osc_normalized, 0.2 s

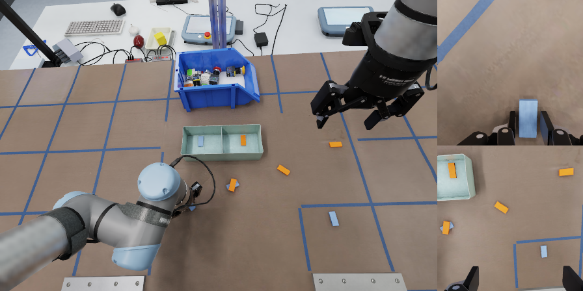R 424 -250 339, -11 0 -99, -9 -100 1, 89. L 329 123 17, 0 0 -100, 69 -72 1, 29. Camera 226 -14 696, 42 4 -91, -2 -100 -5

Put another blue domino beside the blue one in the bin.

[0.000, 0.000, 0.000, 0.000, 0.000, 0.000, -1.00, 0.017, -0.005, 0.035, -0.002, -0.005, -0.028, 0.99]
